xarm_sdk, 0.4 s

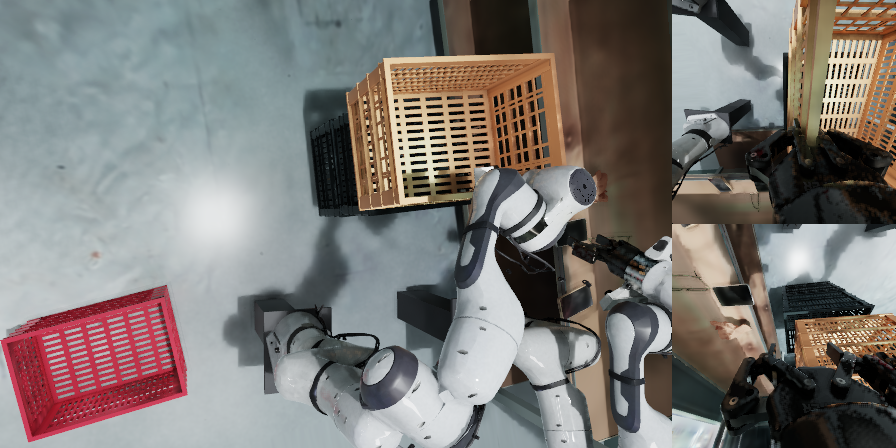R 286 -344 910, 35 3 -94, -4 100 2, 88. L 398 -75 851, -1 -1 -100, 99 10 -1, 15. Camera 366 614 1901, -3 -30 -95, -1 -95 30
right.set_servo_cartesian([286.5, -344.2, 909.9, 178.9, 20.3, -178.2])
right.set_gripper_position(850)
left.set_servo_cartesian([397.7, -75.3, 850.9, -179.4, 0.4, 95.9])
left.set_gripper_position(144)

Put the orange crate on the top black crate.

right.set_servo_cartesian([286.4, -344.3, 909.8, 178.9, 20.3, -178.2])
left.set_servo_cartesian([389.5, -106.9, 848.2, -179.9, 0.2, 96.9])
left.set_gripper_position(0)
